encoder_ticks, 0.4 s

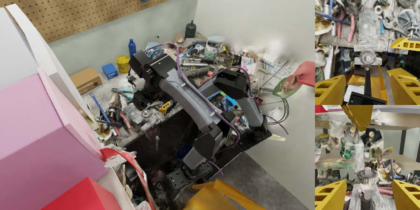R joints 38 132 70 88 -62 21, 305 224 194, -20 96 20, 98 20 3, 58. L joints 16 85 101 -87 -1 -2, 281 282 283, 30 10 -95, 31 -95 0, 56. Camera -105 425 827, 52 -27 -81, -45 -89 0
2480,3555,2842,3044,1347,2284,58,2227,3020,3193,1057,2041,2029,56

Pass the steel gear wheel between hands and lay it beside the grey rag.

2503,3596,2891,3036,1370,2303,58,2227,3020,3193,1057,2041,2029,56
